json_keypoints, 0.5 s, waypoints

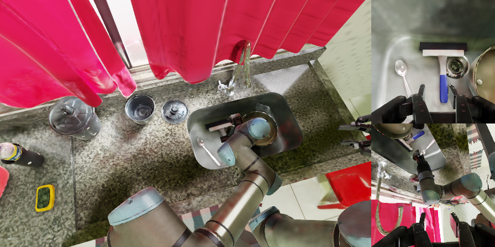R 354 -512 356, 39 82 -41, -89 45 5, 45. L 529 -298 -30, 23 6 -97, 5 -100 -5, 44. Camera 289 -16 919, 36 -9 -93, -25 -97 0
{"right": {"points": [307.3, -611.3, 405.4, 383.1, -526.8, 354.8, 325.2, -497.9, 357.8]}, "left": {"points": [501.6, -305.2, 86.9, 530.8, -329.8, -31.3, 527.4, -265.7, -28.0]}}

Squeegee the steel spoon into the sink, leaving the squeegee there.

{"right": {"points": [308.6, -611.9, 405.2, 383.1, -526.2, 354.8, 324.9, -498.2, 357.8]}, "left": {"points": [527.9, -281.4, 209.9, 556.8, -307.1, 91.8, 553.0, -242.7, 94.5]}}
